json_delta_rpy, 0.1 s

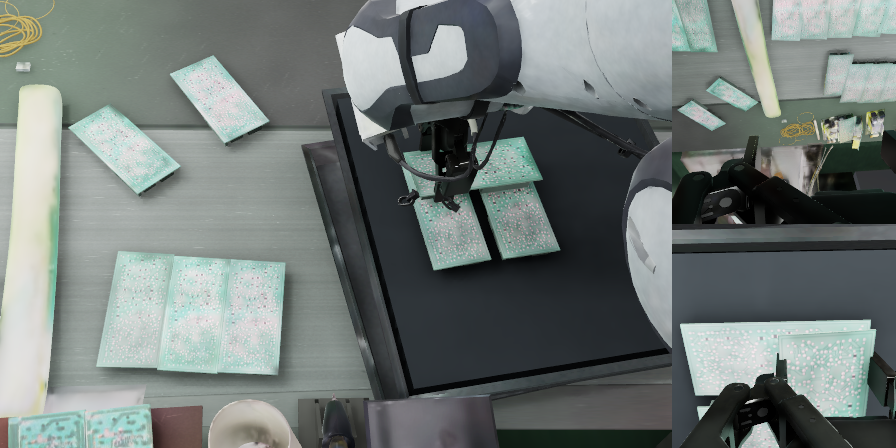R 570 -162 116, 0 -4 -100, 99 16 0, 59. L 350 360 411, 50 0 -87, 1 100 1, 88. Camera -4 18 852, 56 -7 -82, -4 -100 6

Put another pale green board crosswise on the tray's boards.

{"right": {"position": {"x": 0.0, "y": -0.1, "z": -1.8}, "grip": 0.21}}
